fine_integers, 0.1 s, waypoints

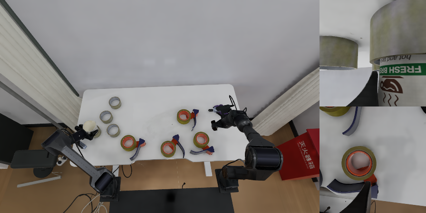R 262 -320 236, 19 2 -98, 14 -99 0, 89. L 362 483 68, 64 -50 -58, 60 80 -2, 72. Camera -100 35 1180, 47 -1 -88, -6 -100 -2
26232,-31987,23575,-31104,-2135,-3083,8896,36193,48292,6769,6890,21041,-3881,7249

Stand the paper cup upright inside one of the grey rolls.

26272,-32051,23563,-31098,-2014,-3030,9014,36193,48292,6769,6842,21077,-3831,10402
